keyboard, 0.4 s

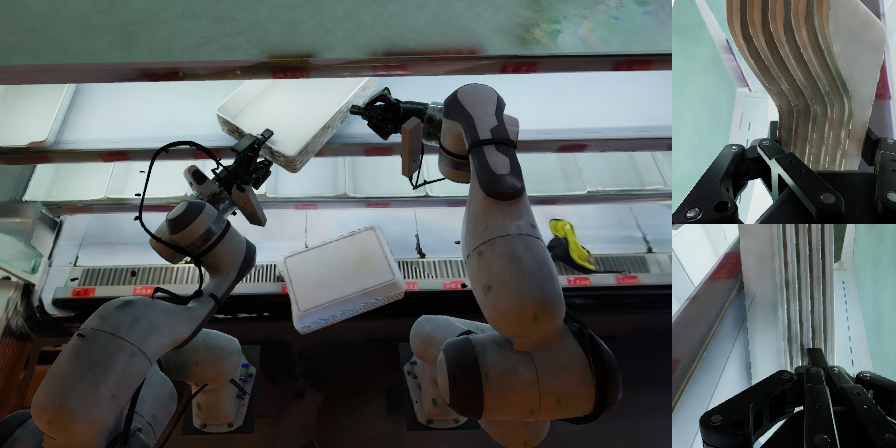R 40 640 641, -89 20 41, -15 -98 17, 1. L -154 687 586, 60 -5 80, 8 100 0, 66. Camera 1181, -1 88 47, 100 1 0

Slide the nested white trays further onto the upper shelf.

R> d2 f1 w3 l1 x1 L> x22
